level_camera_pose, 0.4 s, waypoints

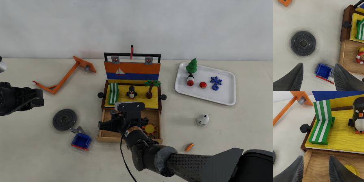R -66 534 286, -41 48 77, 90 35 26, 34. L -285 392 239, 17 88 44, 97 -23 9, 42. Camera 628, 0 81 58, 100 0 0
R483633322459548577590535526034 L429598310517588544597477509042

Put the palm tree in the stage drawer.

R509631330498535594600504500033 L429598310517588543597477509043
